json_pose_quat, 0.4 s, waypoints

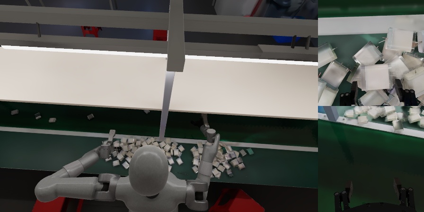R 573 -313 190, 79 23 -57, 29 -96 1, 71. L 330 340 70, 42 1 -91, 3 -100 1, 63. Camera -86 -28 1371, 55 3 -84, 7 -100 2
{"right": {"position": [0.573, -0.313, 0.190], "rotation": [0.062, -0.876, -0.134, -0.459], "gripper": 0.071}, "left": {"position": [0.330, 0.340, 0.070], "rotation": [0.000, -0.977, -0.014, -0.214], "gripper": 0.063}}

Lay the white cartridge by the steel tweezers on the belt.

{"left": {"position": [0.315, 0.339, 0.139], "rotation": [-0.001, -0.977, -0.015, -0.214], "gripper": 0.064}}
